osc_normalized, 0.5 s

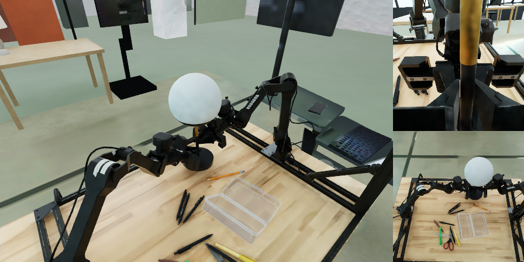R 220 -128 139, 2 98 -19, 100 -2 -4, 13. L 218 -127 93, -3 -98 -20, 100 -2 -3, 13. Camera -359 339 714, 64 -51 -57, -62 -78 0

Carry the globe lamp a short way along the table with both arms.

[0.011, -0.002, 0.269, 0.000, 0.000, 0.000, 1.00, 0.014, -0.003, 0.275, 0.000, 0.000, 0.000, 1.00]
